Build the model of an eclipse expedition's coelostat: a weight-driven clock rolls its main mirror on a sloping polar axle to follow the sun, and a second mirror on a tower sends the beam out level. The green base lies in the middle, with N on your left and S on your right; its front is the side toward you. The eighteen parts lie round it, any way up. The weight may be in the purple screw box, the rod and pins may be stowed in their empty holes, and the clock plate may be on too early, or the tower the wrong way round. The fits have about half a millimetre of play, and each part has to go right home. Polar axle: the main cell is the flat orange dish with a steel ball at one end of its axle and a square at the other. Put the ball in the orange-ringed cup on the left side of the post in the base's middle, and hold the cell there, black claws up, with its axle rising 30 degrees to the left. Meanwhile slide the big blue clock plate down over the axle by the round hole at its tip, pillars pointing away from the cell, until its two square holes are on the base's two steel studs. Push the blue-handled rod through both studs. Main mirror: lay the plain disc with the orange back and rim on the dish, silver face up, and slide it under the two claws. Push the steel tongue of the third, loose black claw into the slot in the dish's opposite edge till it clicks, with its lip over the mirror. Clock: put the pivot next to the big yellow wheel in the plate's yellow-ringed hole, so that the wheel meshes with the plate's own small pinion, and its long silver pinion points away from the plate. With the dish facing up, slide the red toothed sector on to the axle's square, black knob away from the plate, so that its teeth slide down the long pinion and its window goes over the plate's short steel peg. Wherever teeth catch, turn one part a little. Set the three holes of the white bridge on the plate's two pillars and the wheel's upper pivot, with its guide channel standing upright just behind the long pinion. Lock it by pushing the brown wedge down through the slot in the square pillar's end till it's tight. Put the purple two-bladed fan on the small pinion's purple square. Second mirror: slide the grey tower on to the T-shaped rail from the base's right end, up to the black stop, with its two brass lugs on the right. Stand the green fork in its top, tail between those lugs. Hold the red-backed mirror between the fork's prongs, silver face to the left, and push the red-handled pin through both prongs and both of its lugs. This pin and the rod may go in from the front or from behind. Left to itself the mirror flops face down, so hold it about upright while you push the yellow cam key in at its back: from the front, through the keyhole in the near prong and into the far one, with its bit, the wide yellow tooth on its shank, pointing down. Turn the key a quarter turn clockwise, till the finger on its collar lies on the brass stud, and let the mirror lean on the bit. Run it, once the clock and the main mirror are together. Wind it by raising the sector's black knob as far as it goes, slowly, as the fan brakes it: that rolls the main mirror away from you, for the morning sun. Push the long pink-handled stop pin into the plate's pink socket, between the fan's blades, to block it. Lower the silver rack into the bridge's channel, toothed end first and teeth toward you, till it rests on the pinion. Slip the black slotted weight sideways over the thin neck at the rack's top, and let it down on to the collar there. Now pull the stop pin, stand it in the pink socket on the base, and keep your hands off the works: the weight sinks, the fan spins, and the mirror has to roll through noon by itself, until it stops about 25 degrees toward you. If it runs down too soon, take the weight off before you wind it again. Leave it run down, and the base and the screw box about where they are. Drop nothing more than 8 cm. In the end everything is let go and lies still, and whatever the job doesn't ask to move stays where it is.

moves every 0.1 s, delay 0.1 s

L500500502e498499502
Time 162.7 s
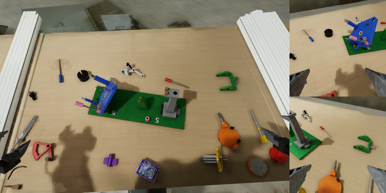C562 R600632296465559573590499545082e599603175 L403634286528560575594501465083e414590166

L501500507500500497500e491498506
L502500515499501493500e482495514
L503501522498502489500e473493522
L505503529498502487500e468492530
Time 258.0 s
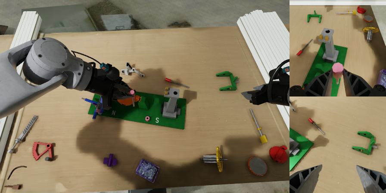C562 R589633324479582553593500538050e599533229 L490627317571570506509500400014e394571257

hold
L503510503e503501506
L513534507e509504518
L523562507499500501490e517509532
L529578500e522515539
L529574493e522518536
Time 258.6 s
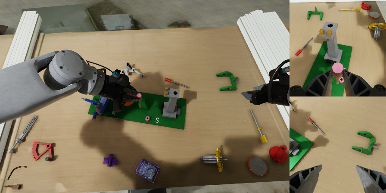C562 R589633324479582553593500538050e599533229 L497642321571570508509501400014e398573263

L520551490e516515524
L509523493e507508511
L502506499
hold
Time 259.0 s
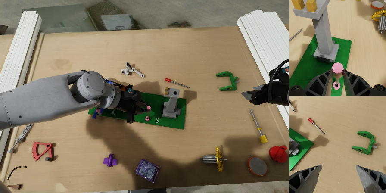C562 R589633324479582553593500538050e599533229 L504659318571570506509499400014e403578272

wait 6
L499501500
L499502500
L499504500
L499504500
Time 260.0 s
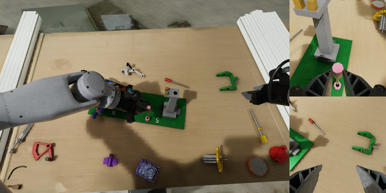C562 R589633324479582553593500538050e599533229 L504659318571570506509500400014e403578272

L498505499
L498505499
L498505500
L499503500
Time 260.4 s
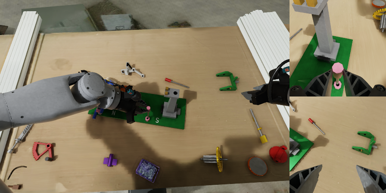C562 R589633324479582553593500538050e599533229 L503661318571570506509500400014e403579272

L499502499
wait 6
L500500499
hold
hold
hold
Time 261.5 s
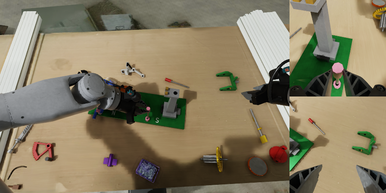C562 R589633324479582553593500538050e599533229 L503661318571570506509500400014e403579272

hold
L500500501
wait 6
L500501500
L500503500
L500504500
L501503500
L500503500
L500504500
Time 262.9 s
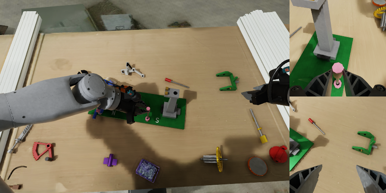C562 R589633324479582553593500538050e599533229 L503662318571571506509499400014e404579273

L500504500
L501503500
L501503500
L501504500
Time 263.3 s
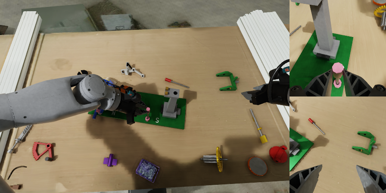C562 R589633324479582553593500538050e599533229 L503664318571571506509499400014e404580273

L500504500
L500504500
L501504500
L501502500
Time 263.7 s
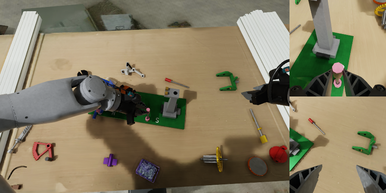C562 R589633324479582553593500538050e599533229 L503665318571571506509499400014e404580273

L500502500
L500503500
L501504500
L501504500
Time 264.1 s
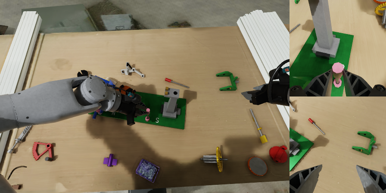C562 R589633324479582553593500538050e599533229 L503666318571571506509499400014e404581274

L500504500
L500503500
L500500500
hold
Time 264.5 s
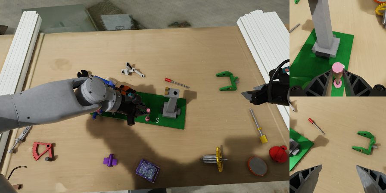C562 R589633324479582553593500538050e599533229 L504667318571570506509500400014e405581274

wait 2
L500500500500500500525
L500500500500500500525
L500500500500500500520
hold
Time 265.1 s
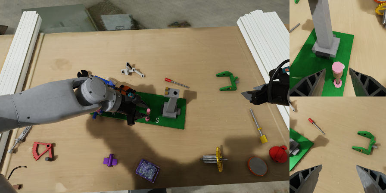C562 R589633324479582553593500538050e599533229 L503667318571570506509500400036e405581274

hold
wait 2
L496496500
L491491499
L488489499
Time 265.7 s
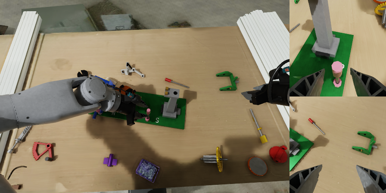C562 R589633324479582553593500538050e599533229 L503666318571570506508499400037e404581273

L488489500
L487487500500500500509
L485485499500500500509
L484484499501500500508
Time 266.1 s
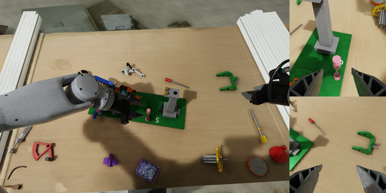C562 R589633324479582553593500538050e599533229 L498661318571570505508499400043e401579269

L484484500
L490490500
L496496501
hold
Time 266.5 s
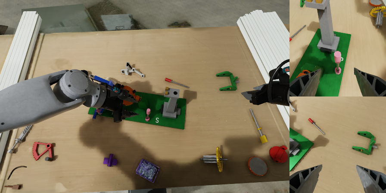C562 R589633324479582553593500538050e599533229 L493656318571570506508500400049e398577264

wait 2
L514485490499502495500
L529470480499505491500
L538461476500507489500
L538460477500508489500
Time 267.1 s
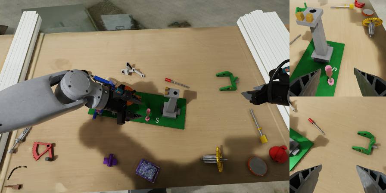C562 R589633324479582553593500538050e599533229 L500649312576565502504498400049e397576264

L537461476500508489500
L537461476500507489500
L537462475500507489500
L538461475500508489500
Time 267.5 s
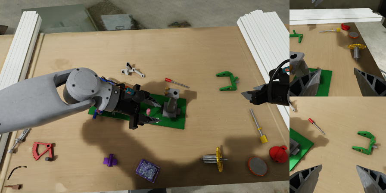C562 R589633324479582553593500538050e599533229 L515634303585552493494497400049e399575266

L523477485501505494500
L508493495
hold
hold
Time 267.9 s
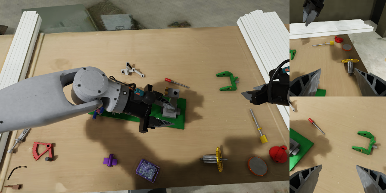C562 R589633324479582553593500538050e599533229 L522626298588546489489498401049e401574268

hold
L504506502e503502505
L513525505499499498500e512508516
L524552506498499497500e524518531
L532577498496500497500e536531541
L539590484495501495500e545543543
